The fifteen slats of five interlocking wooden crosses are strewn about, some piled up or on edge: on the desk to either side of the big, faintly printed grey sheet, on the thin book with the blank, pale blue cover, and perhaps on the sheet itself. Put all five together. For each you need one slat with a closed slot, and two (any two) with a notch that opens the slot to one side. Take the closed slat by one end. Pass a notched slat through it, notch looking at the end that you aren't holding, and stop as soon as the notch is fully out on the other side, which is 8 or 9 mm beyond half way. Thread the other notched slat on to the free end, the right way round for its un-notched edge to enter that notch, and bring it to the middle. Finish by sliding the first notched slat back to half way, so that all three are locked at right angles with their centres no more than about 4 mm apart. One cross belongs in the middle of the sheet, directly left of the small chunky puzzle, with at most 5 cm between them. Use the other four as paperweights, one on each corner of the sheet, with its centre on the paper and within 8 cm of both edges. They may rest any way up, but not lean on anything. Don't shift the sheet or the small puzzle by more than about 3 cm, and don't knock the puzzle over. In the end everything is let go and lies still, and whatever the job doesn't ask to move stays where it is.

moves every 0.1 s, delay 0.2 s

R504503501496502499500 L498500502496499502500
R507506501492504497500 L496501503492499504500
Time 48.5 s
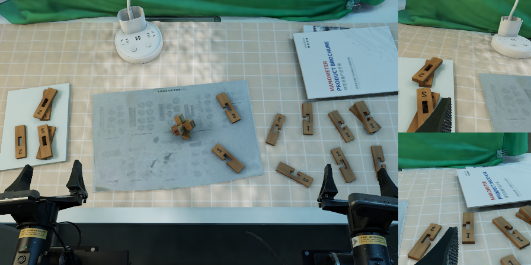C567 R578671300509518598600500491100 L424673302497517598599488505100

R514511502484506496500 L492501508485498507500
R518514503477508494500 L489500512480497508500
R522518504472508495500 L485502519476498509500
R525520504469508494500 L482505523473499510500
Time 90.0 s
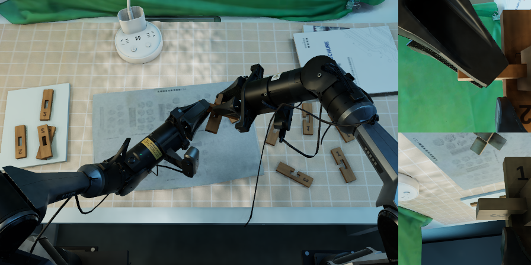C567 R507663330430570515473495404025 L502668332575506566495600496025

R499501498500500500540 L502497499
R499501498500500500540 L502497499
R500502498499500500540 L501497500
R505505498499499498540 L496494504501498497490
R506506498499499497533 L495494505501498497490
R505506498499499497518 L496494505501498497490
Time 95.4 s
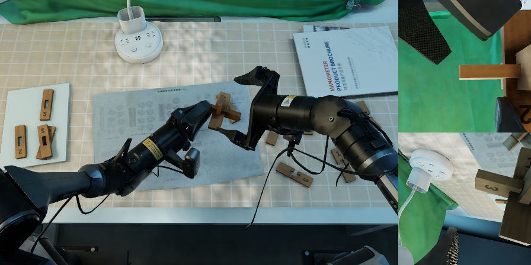C567 R514656326438566542467527410100 L503668331576506564496600496025

R520519483503486478460 L463510508486494510490
R521530487505482471460 L454514507483492513490
R521539490507477465460 L448517506481489516490
R521546492507474461479 L446518504481488518490
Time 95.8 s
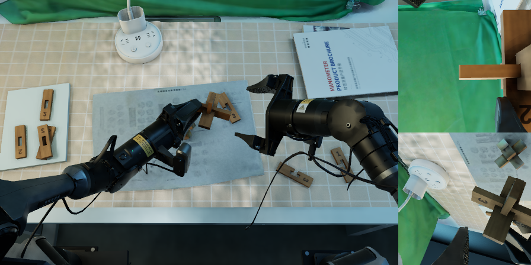C567 R522657322447575541481536409066 L494669333572521566486598485025

R521550494506473460492 L444518504481485519490
R522551496506472460500 L444515504483484519490
R524551497505471460500 L445513504483482520490
R525550498505471460500 L447513504483480521490
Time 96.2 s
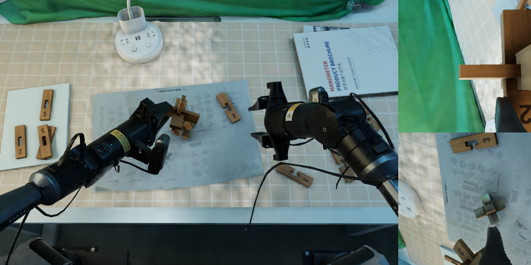C567 R528670323470588538522545413045 L476675333555549568468587463025

R525548499504470460500 L458514504484480521490
R525545499503470460500 L466515505486479520490
R525542499502470462500 L479518505489483517490
R525540500502470463500 L487522505491485514490
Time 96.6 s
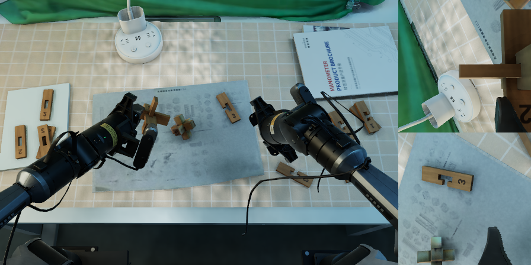C567 R535685324495592538563532430045 L462679334526571566459570441025

R523540503501474468500 L492528505495489511490
R522540506500478473500 L494533505497491508490
R518536507500485482500 L497530503499495504490
R515532505499491488500 L497528500498497502490
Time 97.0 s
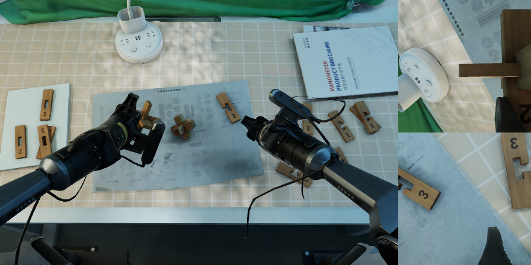C567 R541698327513590542588509453045 L459687335508578562458559431025

R511520501499496492500 L499518499
R511511498499499494500 L501510499
R511505496499500495500 L501505500
R512503495498501495500 L500505500
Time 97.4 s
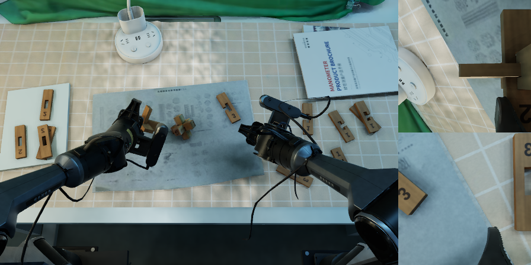C567 R542705329515589544592503461045 L458693335505578562459558430025

R512503495498501495500 L500505499
R512503495498501495500 L500505499
R510503495498501496500 L500504499
R508502496499501496500 L500502500
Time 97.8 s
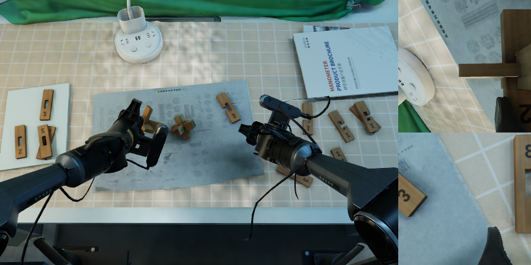C567 R543705329515589543592503461045 L458693335505579562459558429025

R505501498
R502500499
hold
hold
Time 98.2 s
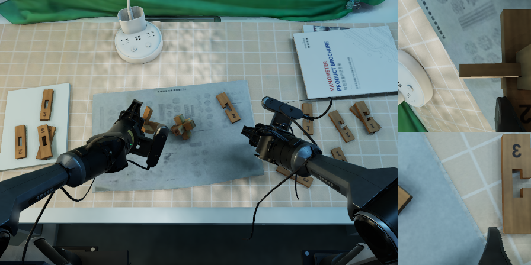C567 R545705329519589543592500461045 L458694335504579561459557429025

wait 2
L500503500
L500506500
L500508500
L499508500
L499507500
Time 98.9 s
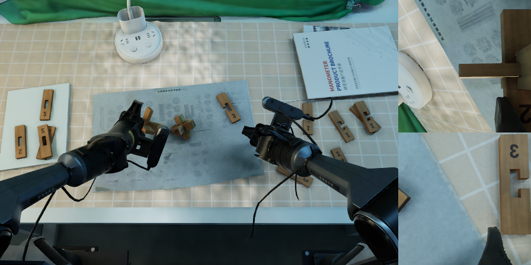C567 R545705328519589542592499460045 L458695335505579561459557429025

L499507500
L499507500
L499507500
L498507500
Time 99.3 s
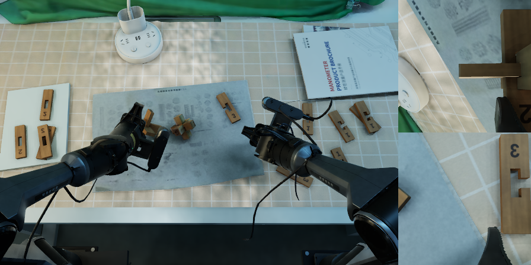C567 R545705328519589542592499460045 L459698335505579561458557429025

L499507500
L499507500
L498507500
L498509499
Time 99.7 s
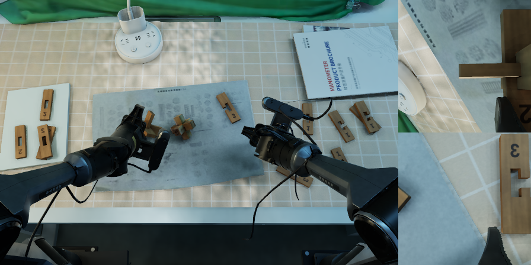C567 R545705328519589542592499460045 L459699335505579562459558430025

L500500500500500500490
L500500500
hold
hold
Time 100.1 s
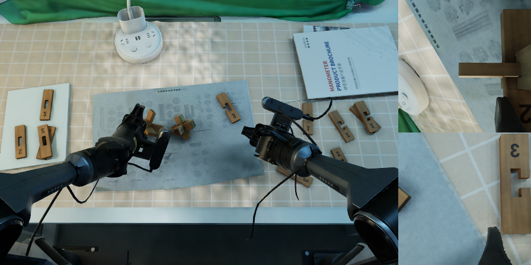C567 R545705328519589542592499460045 L459700335506578562459559430025

L499501499500500500520
L499501499500499500520
L499501499500499500516
hold
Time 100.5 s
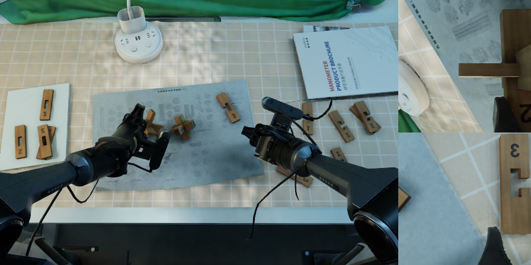C567 R545705328519589542592499460045 L459700335506578562459559430041

hold
hold
hold
L499494497
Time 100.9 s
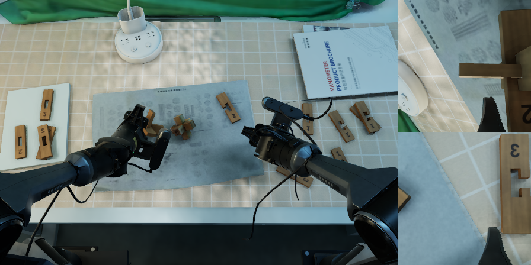C567 R545705328519589542592499460045 L459700335506578562459559430043

L497488494
L493475489
L489464485
L484464485500496499500
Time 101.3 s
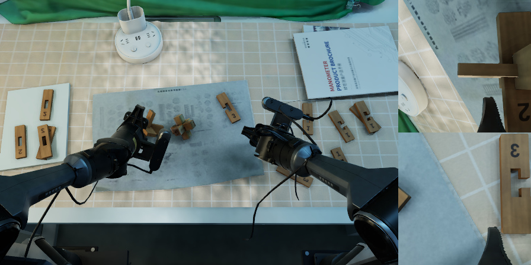C567 R545705328519589542592499460045 L459698334507578562459559430043

L481468486498493497500
L474478494495483491500
L467485501494476485500
L460492506494468480500
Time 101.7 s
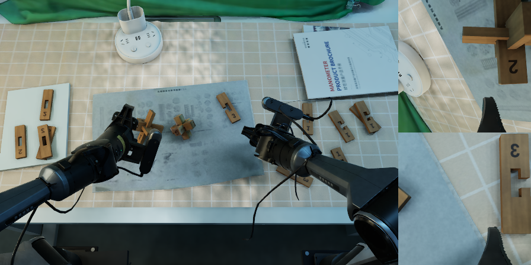C567 R545705328519589542592499460045 L454688329505579561466558426043

L456496509494464478500
L456498512495462476500
L457499514497462475500
L458501514499462475500
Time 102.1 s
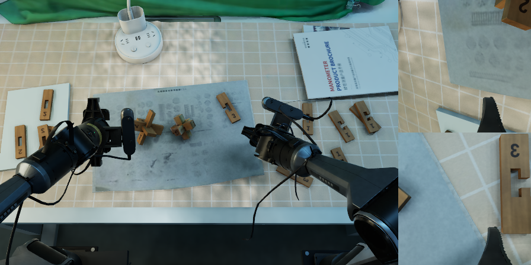C567 R545705328519589542592499460045 L439688330499585553511553416043

L458503514500462476500
L457503515501462476500
L456504515502461477500
L455504515503461477500
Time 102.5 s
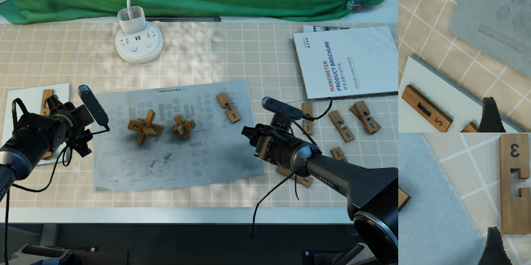C567 R545705328519589542592499460045 L425691333499587549560540431043

L454504514504461477500
L454503513505461477500
L454503513506463479500
L459508516506468482500
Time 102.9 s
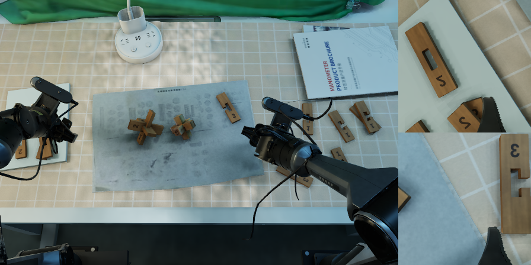C567 R545705328519589542592499460045 L411694336499588548592519466043

L463513519506473486500
L474517520505482491500
L481517519505489496500
L488509514504495499500
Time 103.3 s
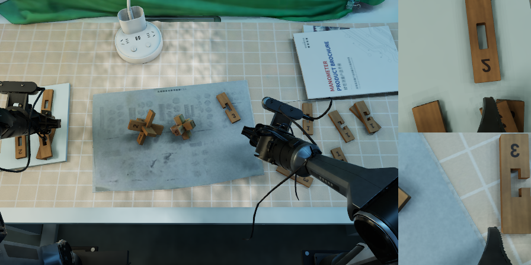C567 R545705328519589542592499460045 L401700341499587550600501499043

L491501510503498501500
L493496507503499502500
L494494506503499502500
L494494505
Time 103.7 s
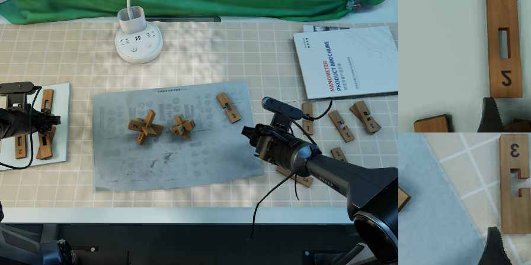C567 R545705328519589542592499460045 L400704343499586551600500502043

L495495504
L496495504
L496496503
L497497502
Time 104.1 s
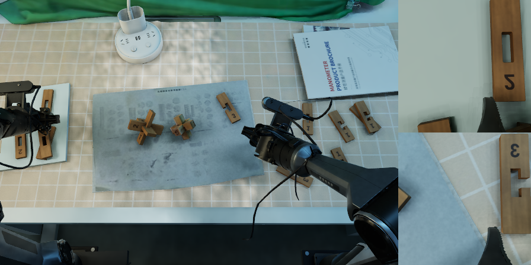C567 R545705328519589542592499460045 L399703344498585552600501503043

L499498501
hold
hold
R502507503 L500504504
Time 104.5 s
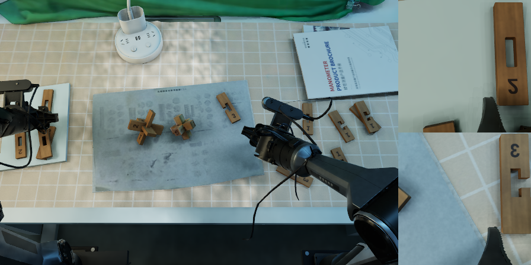C567 R545705328519589542592499460045 L398703345497585553600501503043

R503513505500499500500 L500508507500500499500
R502514506 L500510508
R502513506 L501511507
R503511505 L501510506
R503511504 L502509505
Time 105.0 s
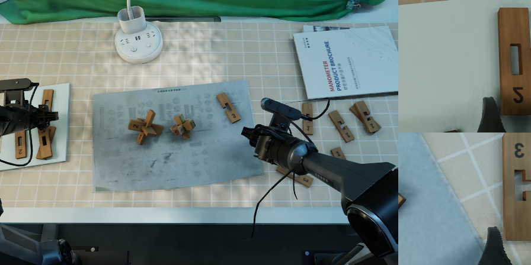C567 R545709330519588543592499462045 L397705347497585553600501504043

R503510504 L503509505
R503508502 L503507504
R503507502 L503507503
R503507503 L503507503
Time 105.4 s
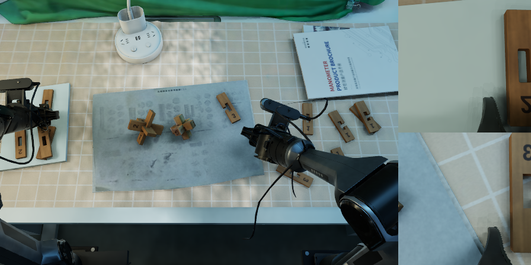C567 R546712331519588543592499462045 L397707348497585553600501505043

R503507502 L504507503
R502506501 L504506502
R502504501 L504504501
R502503500 L504503501
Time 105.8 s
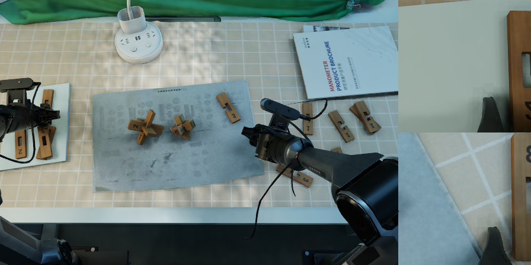C567 R546713332519588543592499462045 L397708349497585553600501505043

R502502500 L504503501
R502502499 L504503500
R502502499 L503503500
R502501499 L502502500
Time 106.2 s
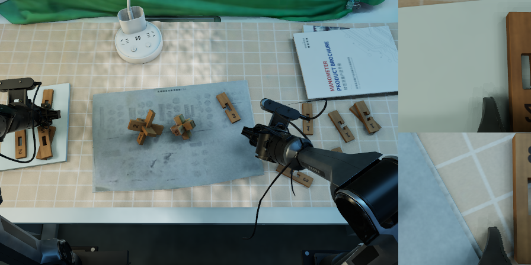C567 R546714332519588543592499462045 L397708349497585553600500504043

R501501499 L502501500
R501501499
R501501499
R501501499
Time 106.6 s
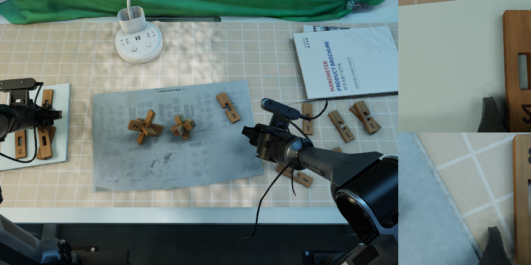C567 R546714332518588543592500462045 L398709349498585553600500504043

R501500499
R501498499
R501498499
R501499499
R501499499500500500460 L500500500501499500460
R501499499500500500460 L500500500501499500460
R501499498500500500471 L500501499500499500471
R501499499500500500477 L500501498500500500476
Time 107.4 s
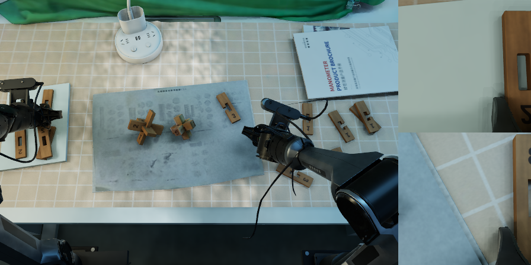C567 R546714332518588543592500462025 L397708350497584553600500504025

R501499499500500500477 L500501498500500500476
R501499499500500500477 L500501498499500500476
hold
hold
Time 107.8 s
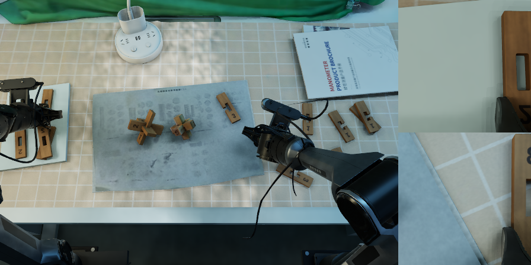C567 R546714332518588543592500462025 L398709350497584553600500504024

hold
hold
R500491501 L502494500500501499490
R500483502 L503487501
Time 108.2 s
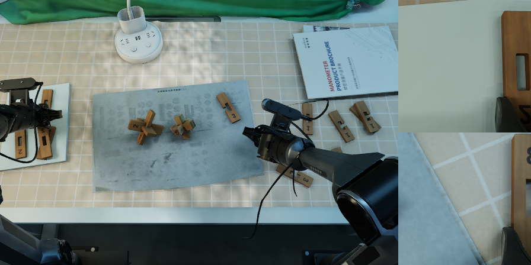C567 R547714332518588543592500462025 L397709349497585553600500505024

R498470499500498501490 L510474499501501497490
R495460498501495502490 L516463499502501495490
R490459493502488503490 L529460493501502491490
R487462488502483505490 L539462488500502488490
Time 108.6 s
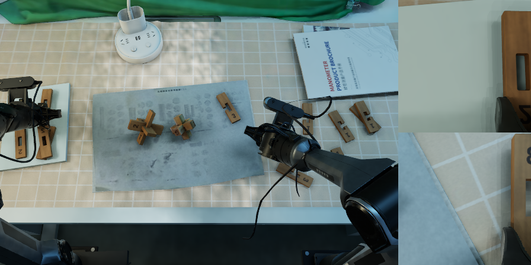C567 R547707331517589542593500464025 L399703348499585553600498504024

R482465482504477506490 L554467482500503483490
R480468476505473507490 L564470477500504480490
R478469473508471507490 L570472473500505477490
R475468473510469508490 L573471472500505475490
